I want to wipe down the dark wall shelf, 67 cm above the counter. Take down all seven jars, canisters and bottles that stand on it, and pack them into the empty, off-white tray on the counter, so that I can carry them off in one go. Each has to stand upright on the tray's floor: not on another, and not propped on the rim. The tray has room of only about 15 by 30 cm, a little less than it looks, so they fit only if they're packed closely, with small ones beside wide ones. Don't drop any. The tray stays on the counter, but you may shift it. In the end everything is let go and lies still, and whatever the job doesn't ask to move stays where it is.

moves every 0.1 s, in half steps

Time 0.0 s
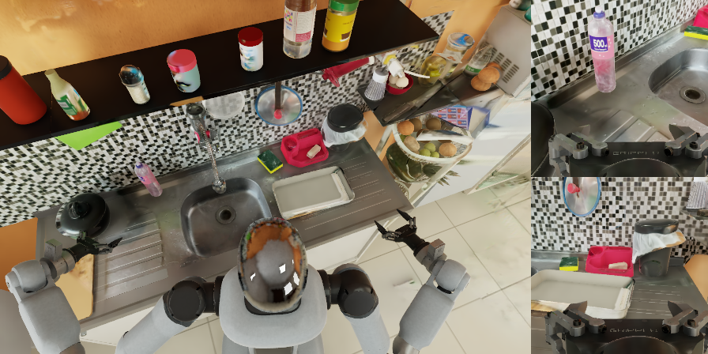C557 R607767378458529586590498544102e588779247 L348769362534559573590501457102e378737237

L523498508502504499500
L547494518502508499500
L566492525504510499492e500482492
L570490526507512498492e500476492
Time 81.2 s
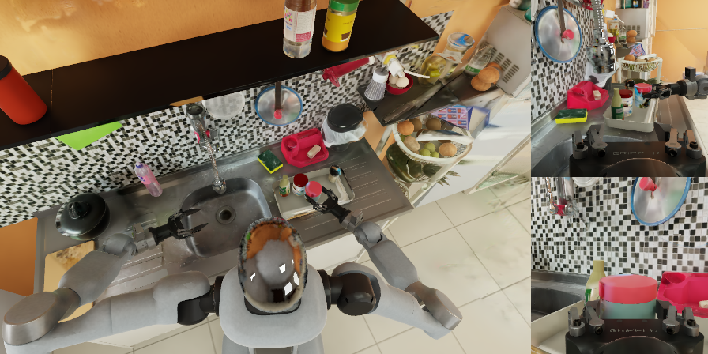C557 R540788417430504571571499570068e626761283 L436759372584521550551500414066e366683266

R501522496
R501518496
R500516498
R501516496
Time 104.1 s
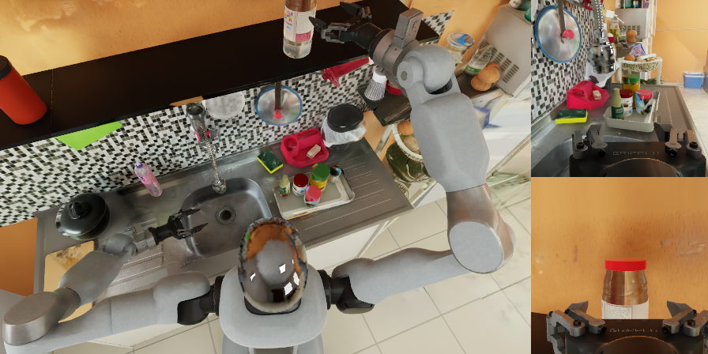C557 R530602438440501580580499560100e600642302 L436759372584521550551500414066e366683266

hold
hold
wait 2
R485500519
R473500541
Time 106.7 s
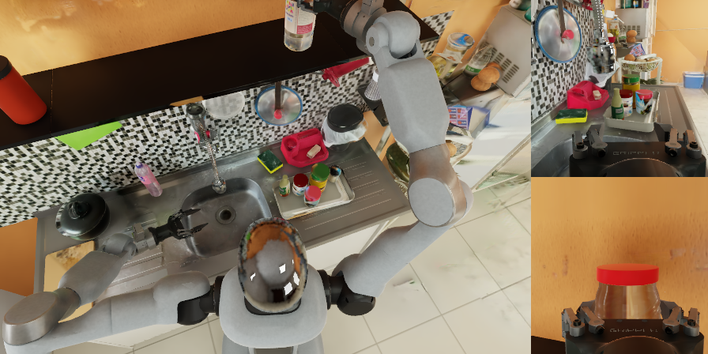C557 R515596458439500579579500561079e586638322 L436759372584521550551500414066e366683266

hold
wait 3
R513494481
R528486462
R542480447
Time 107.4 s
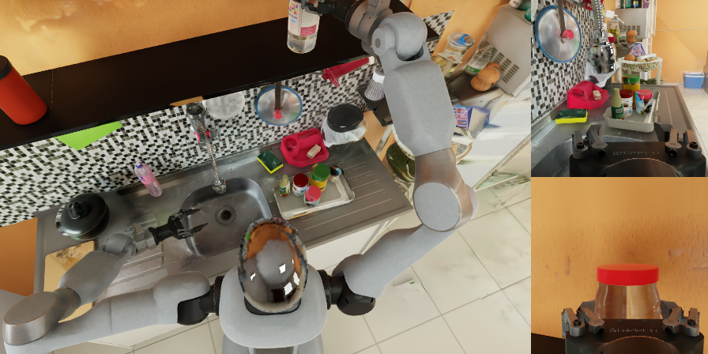C557 R518595454439500579579500561079e588638319 L436759372584521550551500414066e366683266

R546480441
R546490441
R544492439
R544498439499500498490
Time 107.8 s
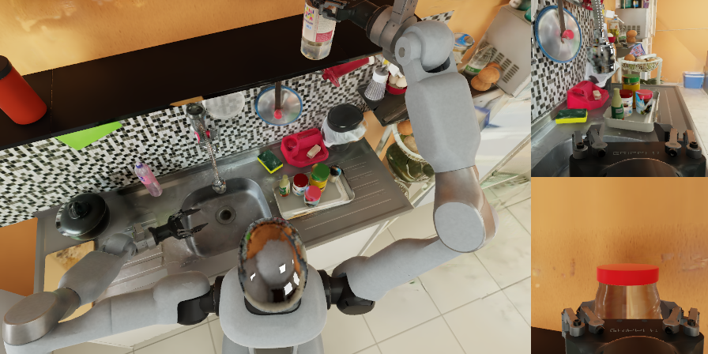C557 R527593442439501579579500561079e595640309 L436759372584521550551500414066e366683266

R544502439e525506442
R544512441e526508438
R545522445498500500490
R539534450497500497490
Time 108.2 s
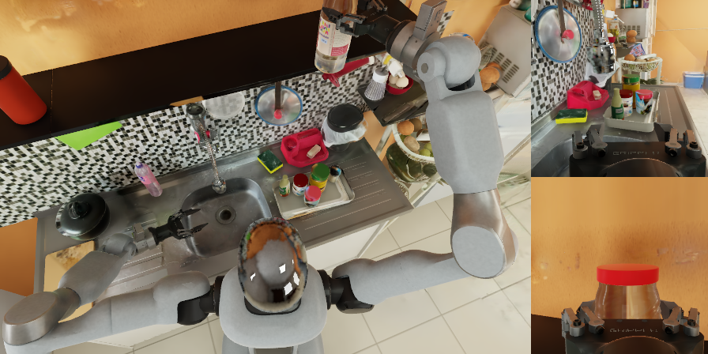C557 R536596432439502579579500561079e601642298 L436759372584521550551500414066e366683266

R536542453
R531554460498500500490
R531560468498500500490e523522448
R527566476e518520451
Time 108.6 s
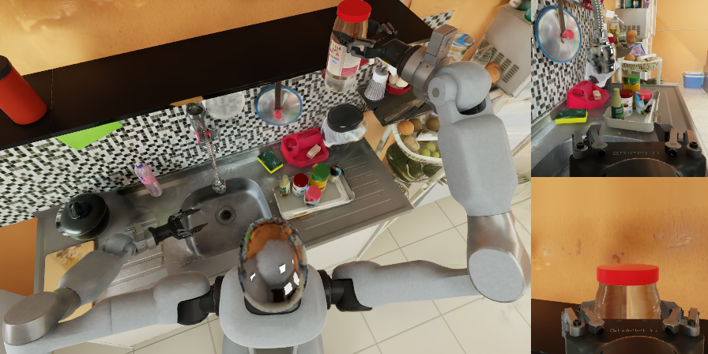C557 R543606425439504579579500561079e608648290 L436759372584521550551500414066e366683266

R524568479
R520572486
R520572493
R518572494
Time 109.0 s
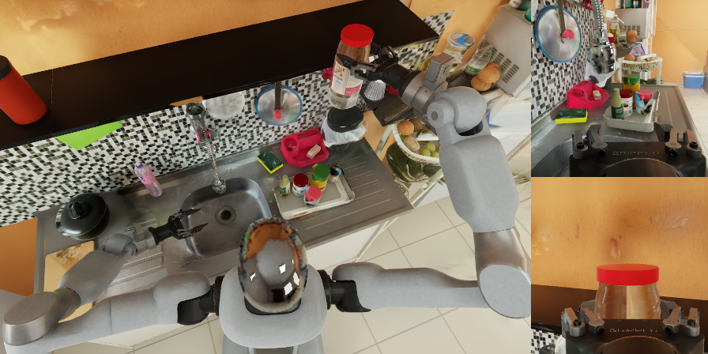C557 R547620422439504579579500561079e614654284 L436759372584521550551500414066e366683266

R517572496e524530479
R515574500e523530481
R514574501502500500490
R514574503
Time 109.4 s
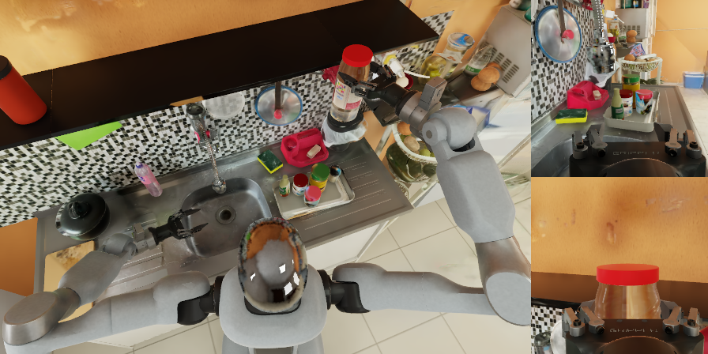C557 R551634423439503579579500561079e620661281 L436759372584521550551500414066e366683266

R514574503501500502490
R514572503
R511572505
R511570505501500502490
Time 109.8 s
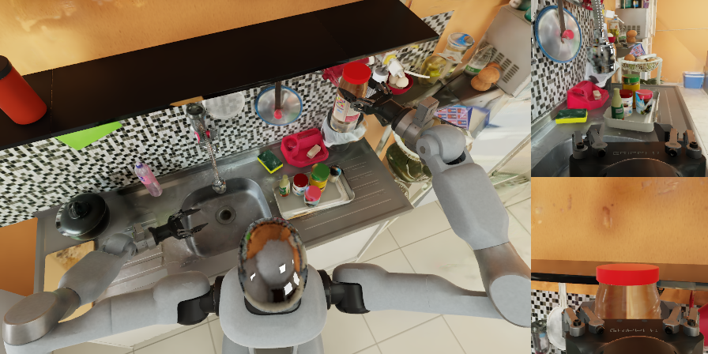C557 R554648424439502580580500561079e625669281 L436759372584521550551500414066e366683266

R511572505e536558505
R512574503e535562507
R510570500
R510568500
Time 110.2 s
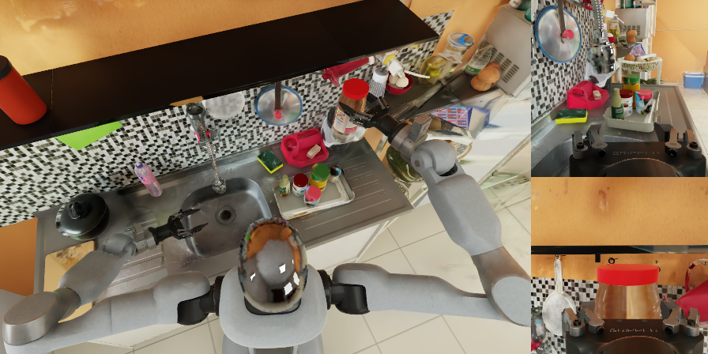C557 R556663425440502580580500561079e631679282 L436759372584521550551500414066e366683266

R510568502
R512570503
R512570501e515542498
R511570499e512536495
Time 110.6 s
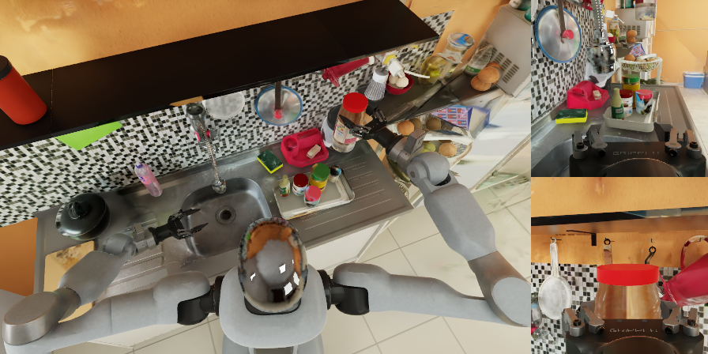C557 R560677426440502580580500560079e634686282 L436759372584521550551500414066e366683266

R509568498
R511570499
R511572499
R513572499
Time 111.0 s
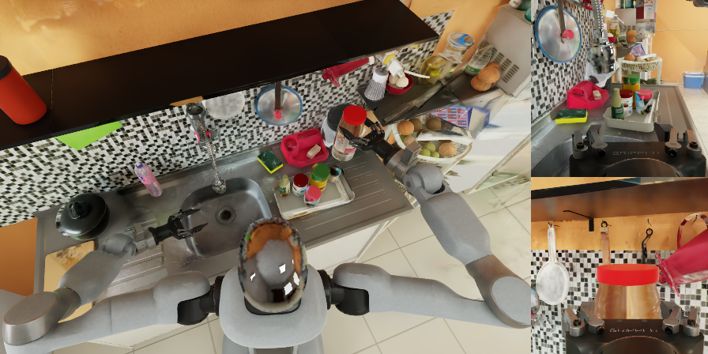C557 R562691426440501580580500560079e635688281 L436759372584521550551500414066e366683266

R513572499
R513572497500500500490
R511572497
R511574497
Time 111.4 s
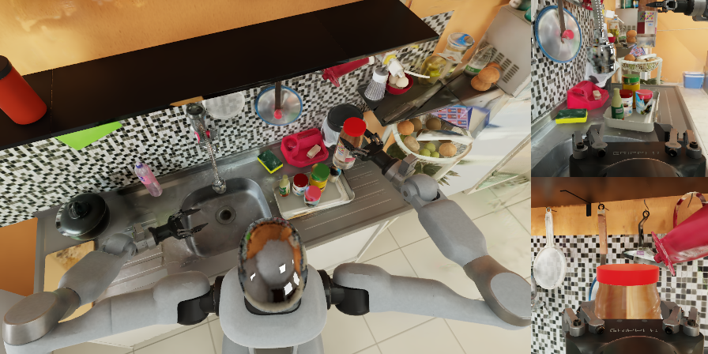C557 R566705426440501580580499560079e635688281 L436759372584521550551500414066e366683266

R513576497
R507548498
R508540500
R511538499502500500490
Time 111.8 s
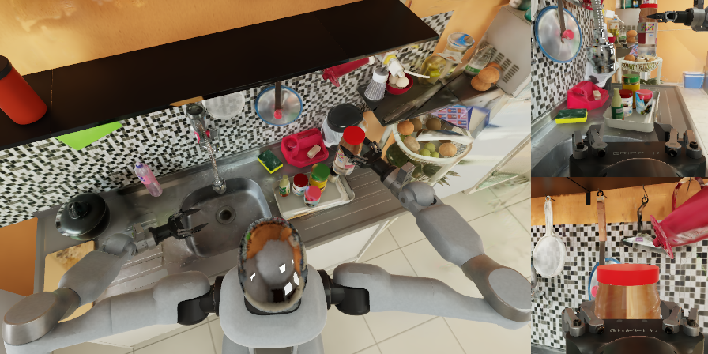C557 R567715426440501580580499560079e635689282 L436759372584521550551500414066e366683266

R511548499
R506528500
R504520501
R504520499
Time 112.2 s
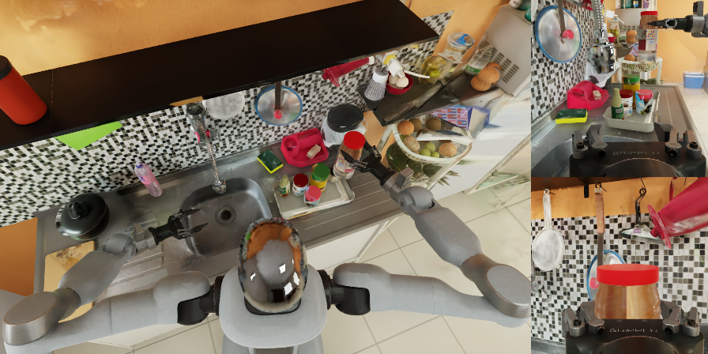C557 R569720426440501580580500560079e636690284 L436759372584521550551500414066e366683266

R504524499
R504520499
R504514501
R502512500
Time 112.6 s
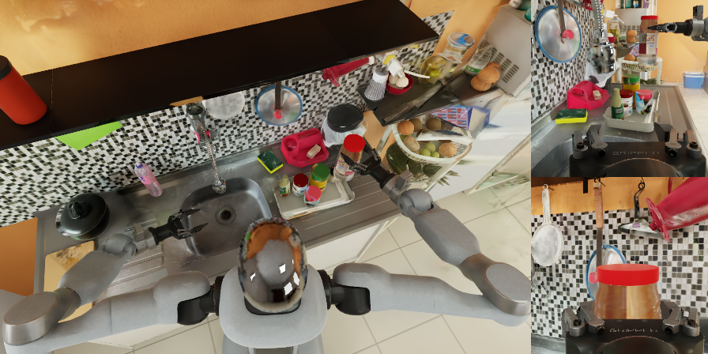C557 R570724426440501580580500560079e636691285 L436759372584521550551500414066e366683266

R502512499
R502512499
R502512500
R500508500
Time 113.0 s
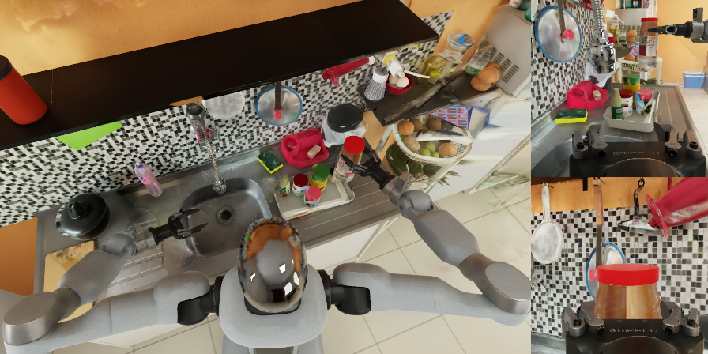C557 R570726426440501580580500560079e636691285 L436759372584521550551500414066e366683266

R500504500
hold
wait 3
R500526498
R501550496
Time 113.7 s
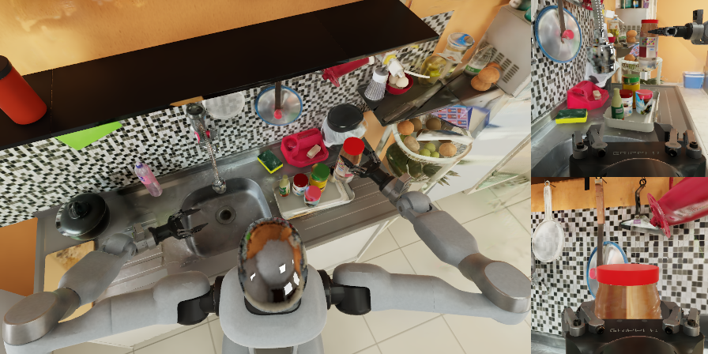C557 R570729425439500579579499561079e637692286 L436759372584521550551500414066e366683266

R500570498
R502572500
R501574502
R503574503
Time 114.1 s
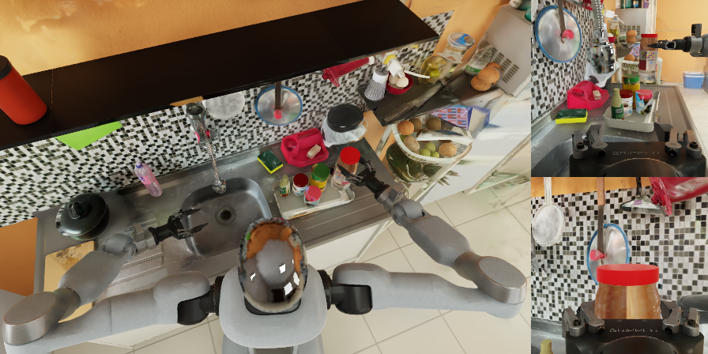C557 R570743425439500579579499561079e638698291 L436759372584521550551500414066e366683266

R498570508
R495568513
R495562513
R497554512
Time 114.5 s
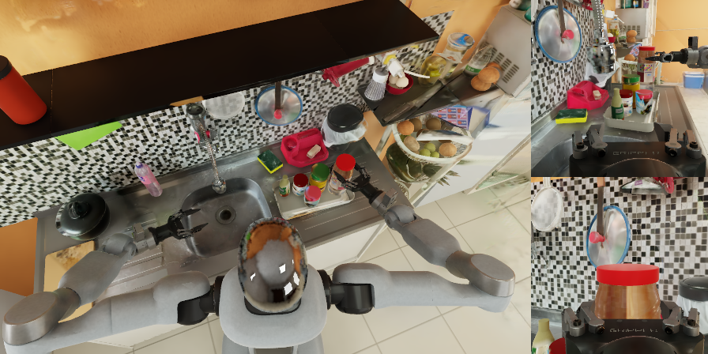C557 R568756427439501579579499561079e640707295 L436759372584521550551500414066e366683266

R500534508
R501526502
R504526499
R504528499
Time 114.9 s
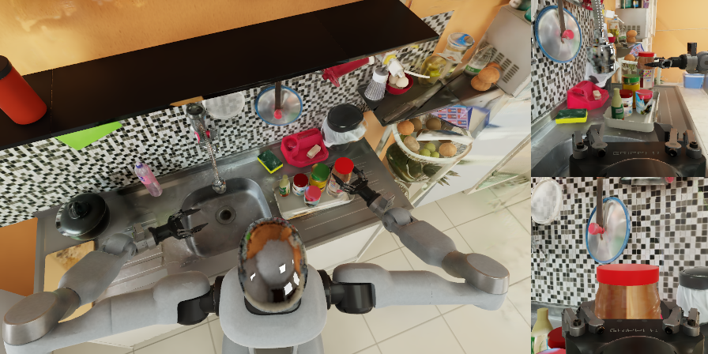C557 R568762427439501579579500561079e640712297 L436759372584521550551500414066e366683266

R504520501
R504514501
R504514499
R502514499
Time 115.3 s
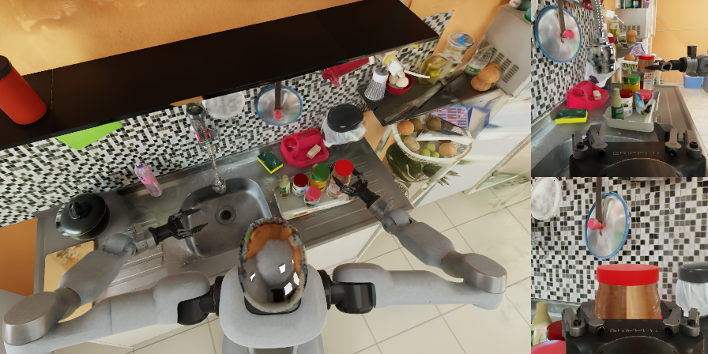C557 R569765427439501580580500561079e640713298 L436759372584521550551500414066e366683266

R502512499
R502510500
R502512500
R502508499
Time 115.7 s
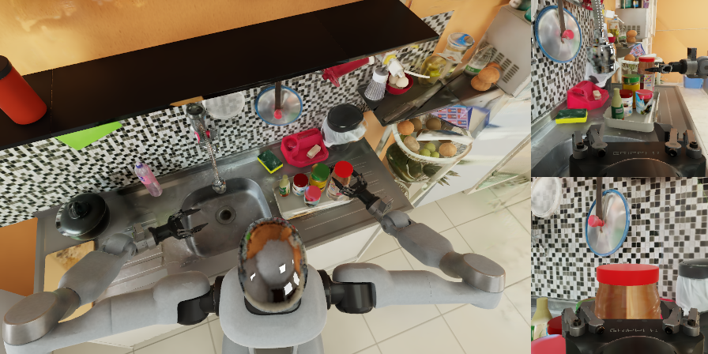C557 R569767426439501579579500561079e640715298 L436759372584521550551500414066e366683266

R502504500
hold
hold
hold
R502500500500502500514 L487478495500498500505
